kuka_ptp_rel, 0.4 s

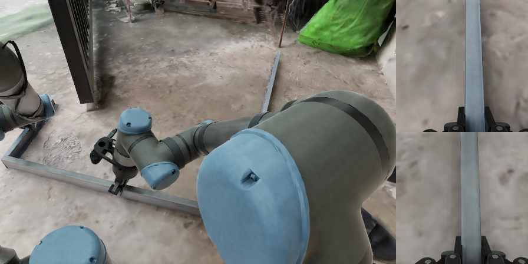R joints 144 -52 91 -144 -78 -36, 271 400 36, -1 35 -94, 100 3 0, 21. L joints 140 -53 101 -163 -104 28, 418 894 37, 47 15 -87, 31 -95 0, 21. Camera -127 10 706, 71 24 -66, 31 -95 -1

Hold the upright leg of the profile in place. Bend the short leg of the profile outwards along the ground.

R: GRIP(0.0)
L: PTP_REL {A1 0.46, A2 0.82, A3 -1.22, A4 -0.73, A5 3.04, A6 -6.58}
L: GRIP(0.1)
